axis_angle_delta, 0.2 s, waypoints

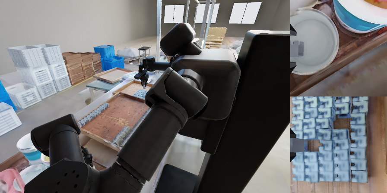R 475 -564 117, -1 -12 -99, 99 -12 0, 21. L 364 341 87, 9 -6 -99, -54 -84 0, 39. Camera -45 562 698, 36 -79 -50, -91 -41 0

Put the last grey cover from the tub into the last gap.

right position: 0.1 0.2 -1.3; rotation: -0.62 -0.45 0.65 0.7; gripper: 0.0
left position: 0.1 -0.1 -1.2; rotation: -0.27 0.91 -0.30 0.1; gripper: 3.8
